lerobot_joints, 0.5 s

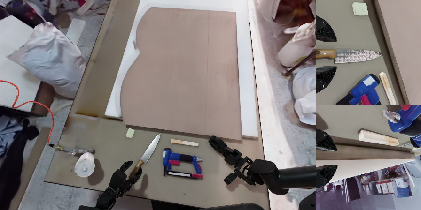R joints -49 -75 124 -126 19 29 -54, 312 -195 55, 86 49 -18, 25 -10 96, 27. L joints 59 47 35 -151 31 43 -28, 270 246 93, 47 -49 -73, -73 -69 -1, 48. Camera 229 94 948, 38 -5 -92, -23 -97 -5
{"right_j1.pos": -49.5, "right_j2.pos": -75.5, "right_j3.pos": 123.6, "right_j4.pos": -126.5, "right_j5.pos": 18.7, "right_j6.pos": 28.7, "right_j7.pos": -54.4, "right_grip.pos": 25, "left_j1.pos": 59.0, "left_j2.pos": 47.1, "left_j3.pos": 35.1, "left_j4.pos": -151.1, "left_j5.pos": 30.7, "left_j6.pos": 43.1, "left_j7.pos": -27.6, "left_grip.pos": 45}

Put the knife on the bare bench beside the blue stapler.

{"right_j1.pos": -47.9, "right_j2.pos": -85.2, "right_j3.pos": 127.3, "right_j4.pos": -136.0, "right_j5.pos": 26.5, "right_j6.pos": 30.2, "right_j7.pos": -53.8, "right_grip.pos": 27, "left_j1.pos": 59.0, "left_j2.pos": 47.1, "left_j3.pos": 35.1, "left_j4.pos": -151.1, "left_j5.pos": 30.7, "left_j6.pos": 43.1, "left_j7.pos": -27.6, "left_grip.pos": 46}
